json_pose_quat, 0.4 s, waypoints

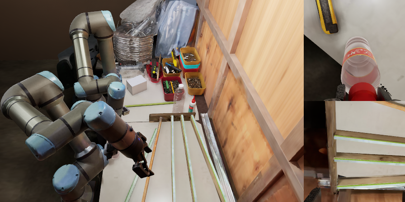R 371 -384 414, 47 0 -88, -2 100 -1, 88. L 174 -100 185, -19 -17 -97, 67 -74 0, 38. Camera 354 -769 1115, 4 71 -71, 100 -4 1
{"right": {"position": [0.371, -0.384, 0.414], "rotation": [0.242, -0.012, 0.970, -0.003], "gripper": 0.088}, "left": {"position": [0.174, -0.100, 0.185], "rotation": [0.048, 0.926, 0.356, -0.120], "gripper": 0.038}}

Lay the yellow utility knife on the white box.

{"left": {"position": [0.175, -0.099, 0.213], "rotation": [0.048, 0.926, 0.355, -0.120], "gripper": 0.062}}
